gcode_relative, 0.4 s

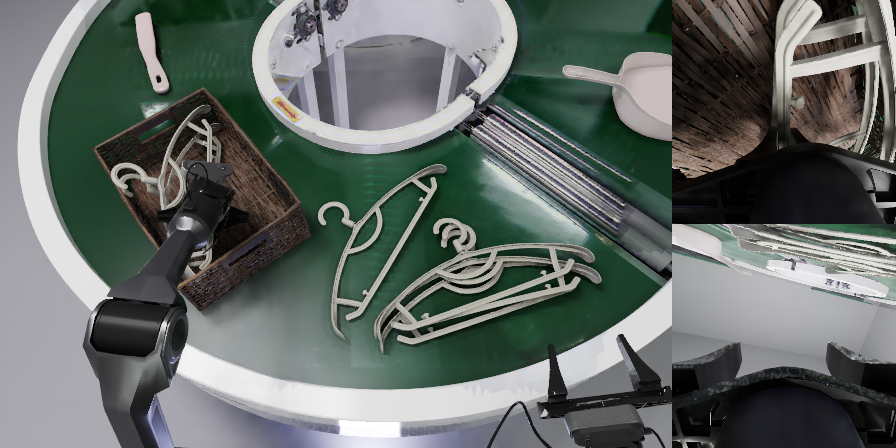R 186 -288 164, 99 7 -8, -8 97 -24, 85. L 470 322 56, 39 39 -83, -13 92 36, 10. Camera 3 10 879, 48 7 -87, 1 -100 -7

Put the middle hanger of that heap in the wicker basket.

T2 G91 G1 X0.4 Y0.2 Z-6.1 A-0.3 B2.3 C0.1 S0.0
